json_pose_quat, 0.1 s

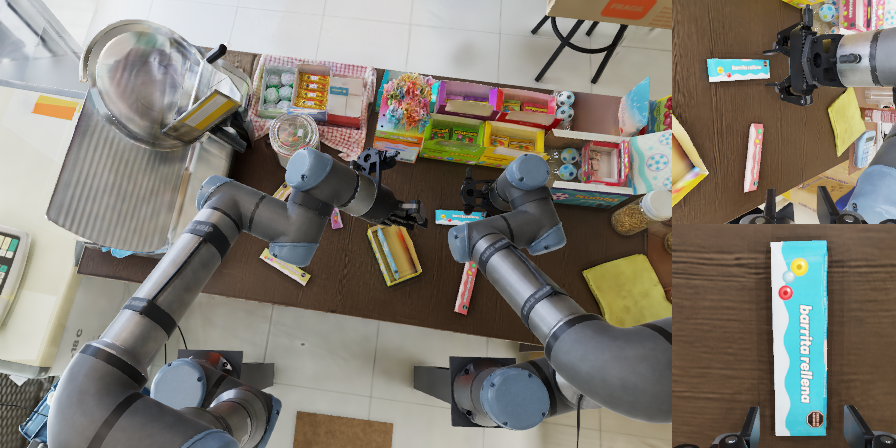R 434 -352 31, 0 1 -100, 100 -6 0, 59. L 342 -140 270, -8 -70 -71, -8 -70 71, 31. Camera 66 6 1203, 28 2 -96, 3 -100 -1
{"right": {"position": [0.434, -0.352, 0.031], "rotation": [0.001, -0.728, -0.686, -0.003], "gripper": 0.059}, "left": {"position": [0.342, -0.140, 0.270], "rotation": [0.381, 0.923, -0.055, -0.023], "gripper": 0.031}}

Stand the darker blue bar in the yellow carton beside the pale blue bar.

{"right": {"position": [0.434, -0.348, 0.019], "rotation": [0.001, -0.726, -0.688, -0.003]}, "left": {"gripper": 0.032}}
